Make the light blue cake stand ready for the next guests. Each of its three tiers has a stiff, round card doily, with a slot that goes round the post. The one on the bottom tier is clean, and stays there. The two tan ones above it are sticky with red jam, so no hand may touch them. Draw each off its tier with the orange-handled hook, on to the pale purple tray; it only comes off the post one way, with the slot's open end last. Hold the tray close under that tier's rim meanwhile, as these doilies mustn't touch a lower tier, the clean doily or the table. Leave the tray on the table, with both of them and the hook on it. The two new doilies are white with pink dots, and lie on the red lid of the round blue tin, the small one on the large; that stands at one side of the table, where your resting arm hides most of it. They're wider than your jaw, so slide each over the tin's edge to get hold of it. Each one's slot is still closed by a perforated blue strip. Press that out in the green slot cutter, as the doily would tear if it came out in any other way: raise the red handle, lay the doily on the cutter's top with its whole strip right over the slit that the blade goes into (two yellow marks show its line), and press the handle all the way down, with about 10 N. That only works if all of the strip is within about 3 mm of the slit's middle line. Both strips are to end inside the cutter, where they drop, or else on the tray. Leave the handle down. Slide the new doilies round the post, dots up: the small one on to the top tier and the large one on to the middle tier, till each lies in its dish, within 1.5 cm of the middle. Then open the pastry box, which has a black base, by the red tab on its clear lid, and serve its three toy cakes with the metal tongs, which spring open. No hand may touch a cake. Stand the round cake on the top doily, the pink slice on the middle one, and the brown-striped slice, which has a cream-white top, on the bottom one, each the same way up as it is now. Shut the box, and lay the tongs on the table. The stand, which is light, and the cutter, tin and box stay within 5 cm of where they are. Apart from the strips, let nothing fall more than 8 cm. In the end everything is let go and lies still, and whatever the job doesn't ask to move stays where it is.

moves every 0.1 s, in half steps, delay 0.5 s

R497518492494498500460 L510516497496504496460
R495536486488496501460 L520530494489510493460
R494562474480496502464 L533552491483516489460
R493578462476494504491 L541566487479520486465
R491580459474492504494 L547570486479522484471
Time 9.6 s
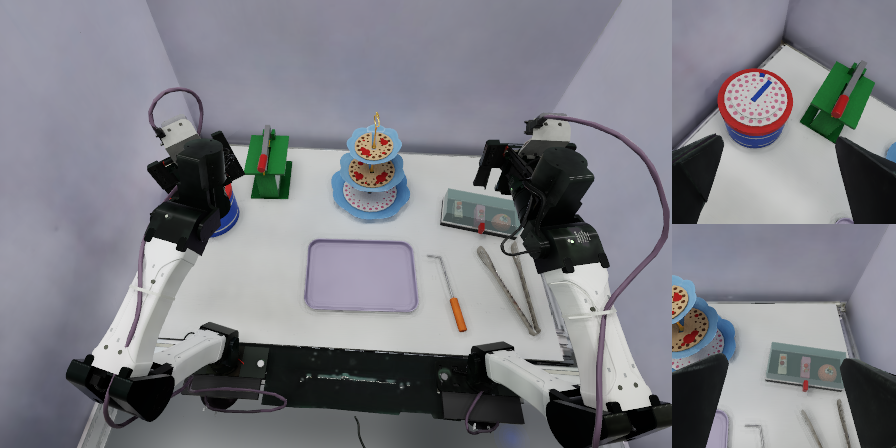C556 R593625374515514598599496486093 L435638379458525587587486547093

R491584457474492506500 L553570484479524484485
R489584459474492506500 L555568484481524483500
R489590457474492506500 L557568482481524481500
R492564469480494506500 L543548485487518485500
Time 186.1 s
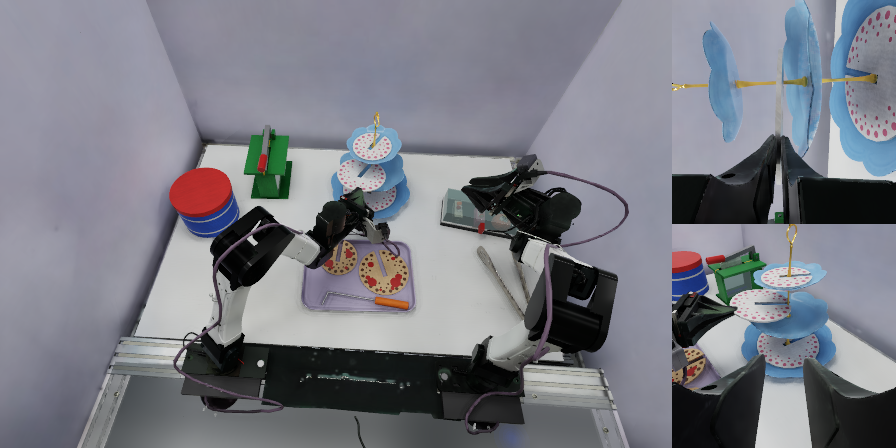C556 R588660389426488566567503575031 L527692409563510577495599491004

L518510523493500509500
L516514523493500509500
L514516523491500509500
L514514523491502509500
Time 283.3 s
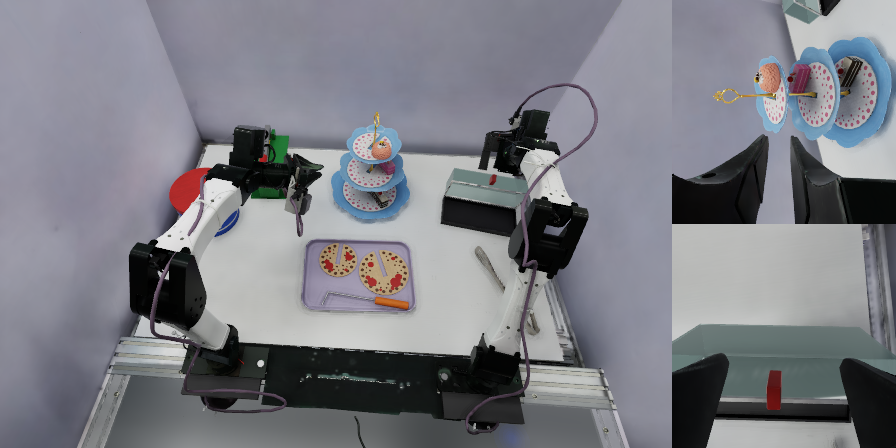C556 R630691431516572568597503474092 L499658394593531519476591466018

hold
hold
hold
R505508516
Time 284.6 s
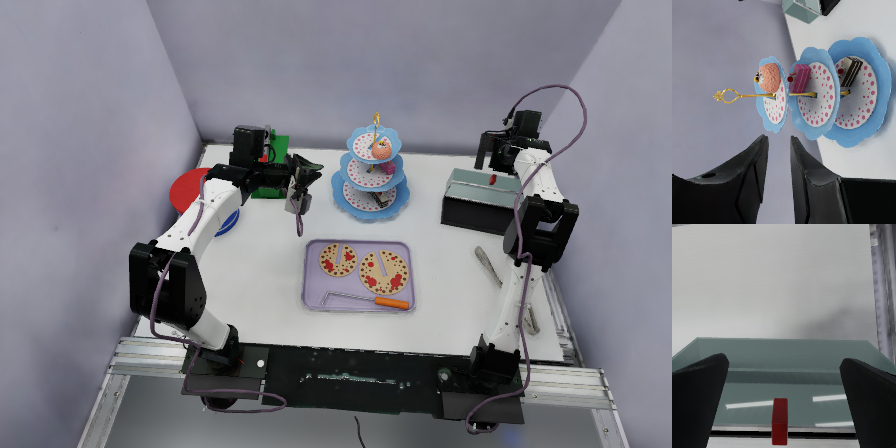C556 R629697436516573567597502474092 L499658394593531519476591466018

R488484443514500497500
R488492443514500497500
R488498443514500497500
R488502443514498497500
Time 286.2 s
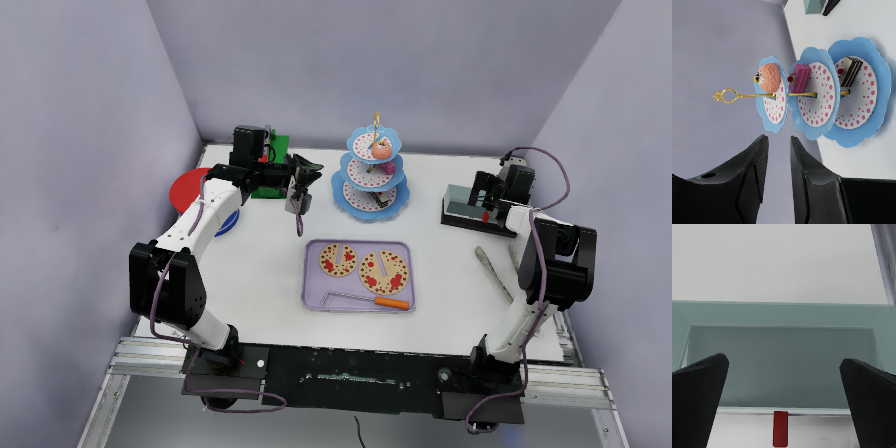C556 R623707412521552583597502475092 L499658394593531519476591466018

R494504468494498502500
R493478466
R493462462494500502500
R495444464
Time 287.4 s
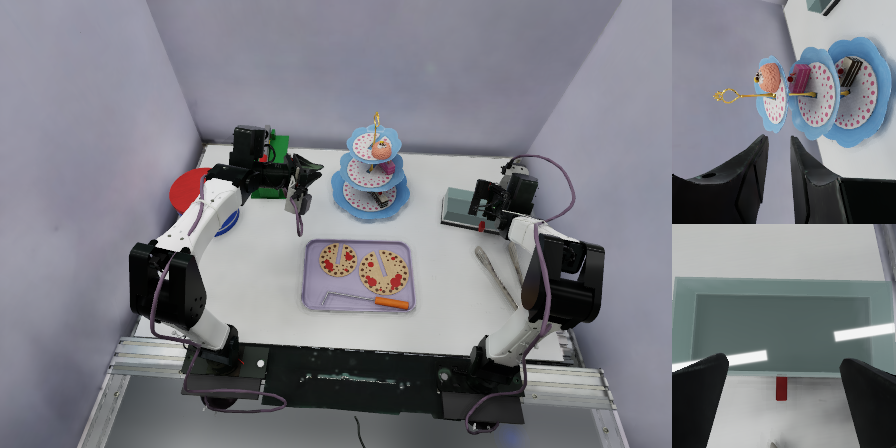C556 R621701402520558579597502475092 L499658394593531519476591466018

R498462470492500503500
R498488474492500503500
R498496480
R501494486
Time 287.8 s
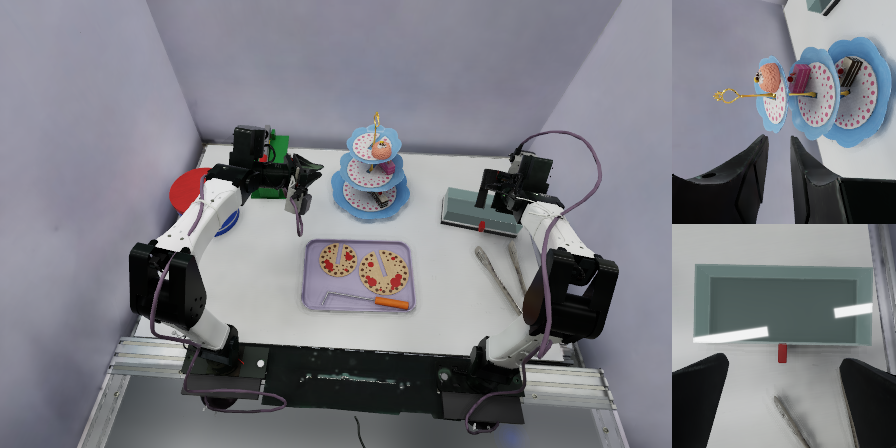C556 R620687398518564574597502474092 L499658394593531519476591466018

R501490490
R502488494
R502486494
R502488494
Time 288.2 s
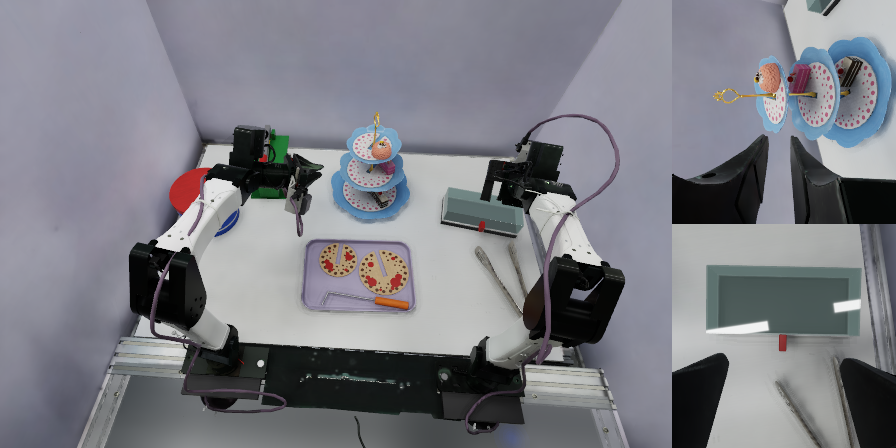C556 R619681396518568571597502474092 L499658394593531519476591466018

R502492496
hold
R500506500
R500508500
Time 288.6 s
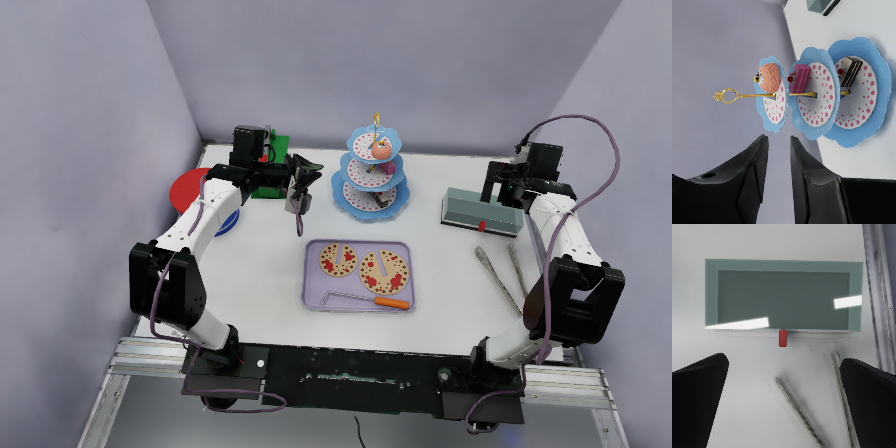C556 R619681395518568571597502474092 L499658394593531519476591466018

R500508500
R500508500
R500508500
R500508500
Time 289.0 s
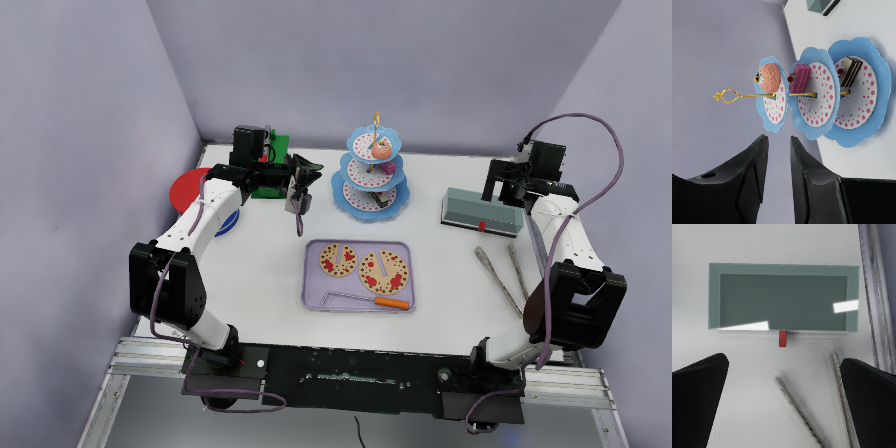C556 R619679395518567572597502474092 L499658394593531519476591466018

R500508500
R500508500
R500508500
R500506500
R500506500
R498506500
R498506500
R498506500
R500504500
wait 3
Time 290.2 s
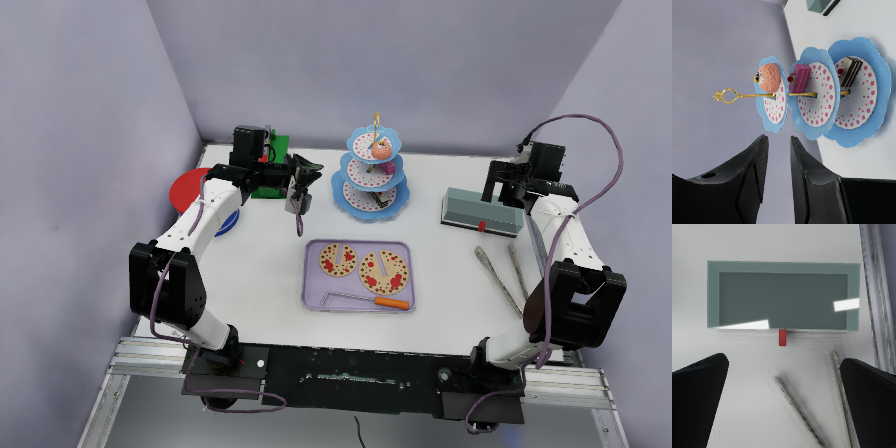C556 R619680395518567572597502474092 L499658394593531519476591466018

done
